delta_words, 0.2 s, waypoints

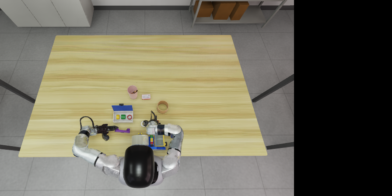R 62 1060 281, 17 89 42, 3 42 -91, 16. L -202 1013 224, 84 49 21, 51 -86 -1, 12. Camera 1101, 0 92 40, 100 0 0

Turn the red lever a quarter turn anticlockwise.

R left 1 up 4 near 1 tipleft 11 close 14 L right 0 tipright 1 close 7
